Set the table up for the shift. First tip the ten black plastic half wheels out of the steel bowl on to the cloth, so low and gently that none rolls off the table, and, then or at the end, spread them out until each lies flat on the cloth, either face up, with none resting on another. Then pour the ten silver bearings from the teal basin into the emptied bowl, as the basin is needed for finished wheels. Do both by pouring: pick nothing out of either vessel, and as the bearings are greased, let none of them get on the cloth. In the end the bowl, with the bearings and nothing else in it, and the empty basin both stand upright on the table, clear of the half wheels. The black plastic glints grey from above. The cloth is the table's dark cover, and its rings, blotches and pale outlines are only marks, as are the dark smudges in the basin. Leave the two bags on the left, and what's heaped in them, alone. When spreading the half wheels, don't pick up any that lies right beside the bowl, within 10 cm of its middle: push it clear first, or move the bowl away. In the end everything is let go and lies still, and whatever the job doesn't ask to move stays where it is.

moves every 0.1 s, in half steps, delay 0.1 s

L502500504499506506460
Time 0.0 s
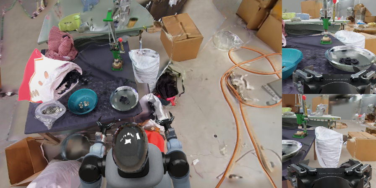C559 R535810395482523595598497519104e558792232 L428814389509527596599502490104e416792227

L507502505498512514460
L510502513494526531460e399490533
L514504516491536541475e367486551
L519498522492542547487
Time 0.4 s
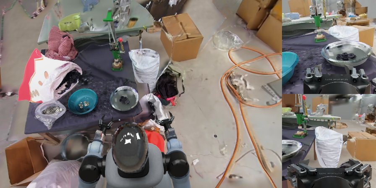C559 R535810395482523595598497519104e558792232 L430816391522537591592524468053e398789235

L523500521490544550495
L519498524490544552500
L519498524490544550500
L519498524490544550500
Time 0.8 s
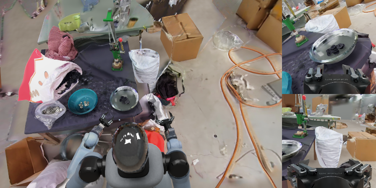C559 R535810395482523595598497519104e558792232 L434817395532552579567547442050e376783252

L517500526490544552500
L519500526492546549500
L517500526492546549500
L515500526490544552500
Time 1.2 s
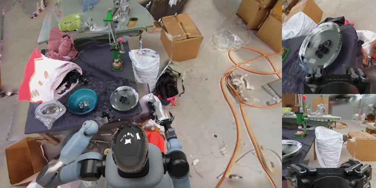C559 R535810395482523595598497519104e558792232 L438818398533570563523559422050e361773278

L518498528490544552500
L518496528492542547500
L518496528493540543500e526500610
L515496522496528531500e524502580
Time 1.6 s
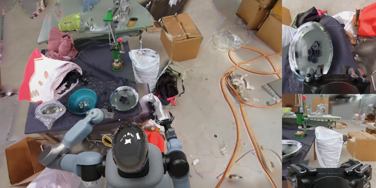C559 R535810395482523595598497519104e558792232 L441819402522585548476552418050e360769300

L512496517496516519500
L503500508497508510500
L502500504
hold
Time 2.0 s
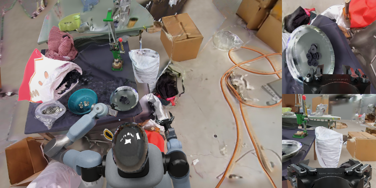C559 R535810395482523595598497519104e558792232 L442819404518587545466549419050e363769310

hold
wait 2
L502508504
L503516508
L508532515
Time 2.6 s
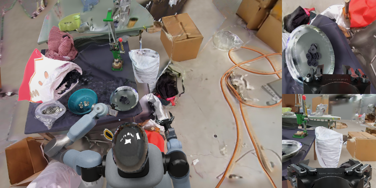C559 R535810395482523595598497519104e558792232 L443820405518587545466549420050e364770310

L511548521
L511556521
L509556521
L508550519
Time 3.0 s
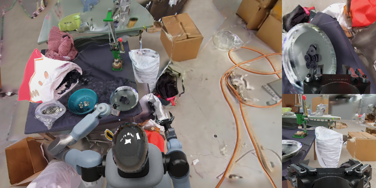C559 R535810395482523595598497519104e558792232 L445830411518587545466549420050e368774312

L508544515
L503530510
L501520506
L501510504500500500460
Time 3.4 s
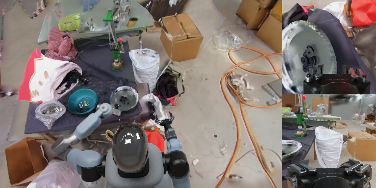C559 R535810395482523595598497519104e558792232 L446835413518587545466549419045e370776313

L502506500500500500460
L500504498500500500462
L500502498500500500480
L500500500500500500489
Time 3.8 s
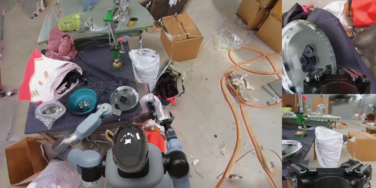C559 R535810395482523595598497519104e558792232 L446836413518587545466549419012e370776314

L500500500500500500489
L500500500500500500489
L499490508
L498480518500498498490
L493468537497492490490
L486456552494488483490
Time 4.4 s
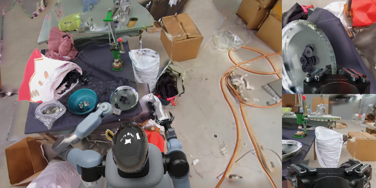C559 R535810395482523595598497519104e558792232 L446834415520588543469547417013e371776315

L476456562493484477490
L472464562492480471490
L466470563490478469490
L464470563490478469490
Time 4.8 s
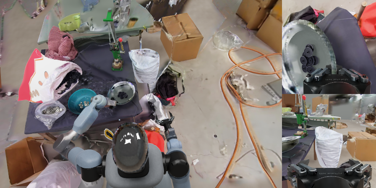C559 R535810395482523595598497519104e558792232 L441828426534586538492543410013e373776319

L460470566492478469490
L458472564494478469490
L454472564494478469490e506492517
L452472567494480467490e507490523
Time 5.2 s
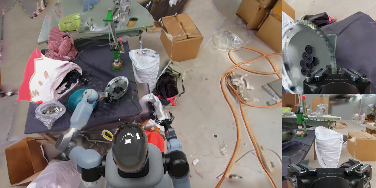C559 R535810395482523595598497519104e558792232 L434823438548579539514537408013e376777322

L446470567496480468490
L444468566496478466490
L442466564498478466490
L440464564498478466490
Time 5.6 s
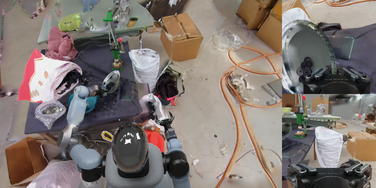C559 R535810395482523595598497519104e558792232 L423818450559567544535527410013e378775327

L444466553498480468490
L451468546498480470490
L464470531496482470490
L472466522495484472490
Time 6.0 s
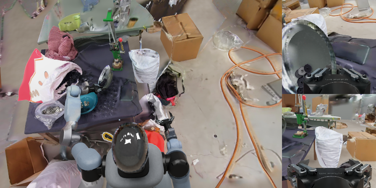C559 R535810395482523595598497519104e558792232 L415814457566557550550517415013e380774330

L474464519493484475490
L474462519495484472490
L486462516496486472490e496494501
L494464515495486472490e496498499
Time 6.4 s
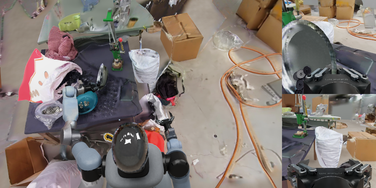C559 R535810395482523595598497519104e558792232 L411808460570546554561501421013e382775331

L532466514495488472490
L569462518496488470490
L604462513496494468490
L612462512498494468490
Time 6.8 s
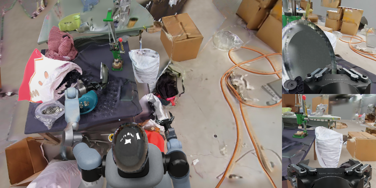C559 R535810395482523595598497519104e558792232 L425803463574533559566481427013e387780330

L610464512498494468490
L610466510498496466490
L602466509499494464490
L594470506499494460490
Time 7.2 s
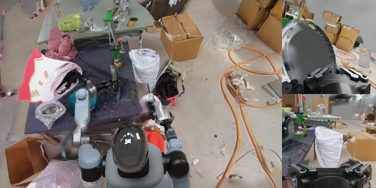C559 R535810395482523595598497519104e558792232 L445798465577519561563465431013e397788329

L571476501499496458490
L549478502497498458490
L508482503493498461490e518506502
L482484502489500461490e501496506
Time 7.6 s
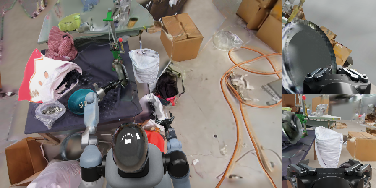C559 R535810395482523595598497519104e558792232 L455794465578495562549443434013e407793329

L468494502488502465490
L464492503490504465490
L470488504493502475490
L479492507496500484490
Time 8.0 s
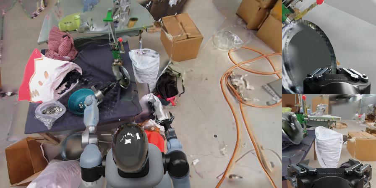C559 R535810395482523595598497519104e558792232 L450795465578486562536430439013e407792330

L490488503501500490490
L497486504e490494503
L498486502e488494502
L500492500
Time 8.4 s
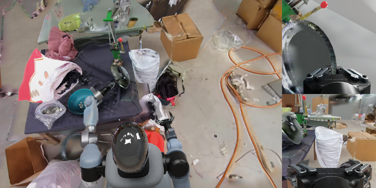C559 R535810395482523595598497519104e558792232 L449795465577483562533428439013e407792331

L500490502
L498488502
L498488502
L498492500
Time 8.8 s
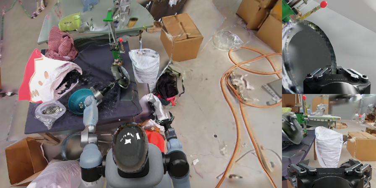C559 R535810395482523595598497519104e558792232 L449794466577482561533428439013e406791331

L500496500
hold
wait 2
L508488497499502506490
L515476494500502512490
